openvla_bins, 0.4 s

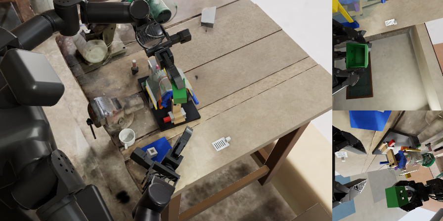R 73 83 1265, 43 -66 61, 32 -52 -79, 72. L 53 -71 1214, 43 86 -28, -5 -28 -96, 60. Camera 1211, 0 -55 -84

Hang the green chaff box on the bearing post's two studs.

128 128 128 128 128 128 180 130 137 136 170 166 146 48
